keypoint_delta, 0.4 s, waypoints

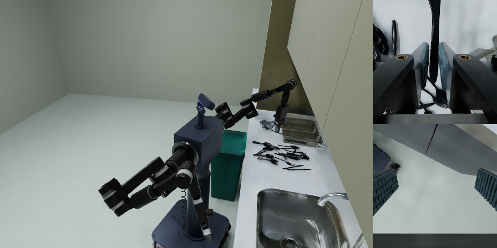R 91 942 727, 24 96 -12, 16 -16 -97, 84. L 675 913 1595, -3 100 3, 76 0 65, 12. Base. Head 47 35. Camera 1005, 0 47 88, 100 0 0

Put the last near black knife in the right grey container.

R500500500500500500500500500 L645494496504500490530500482
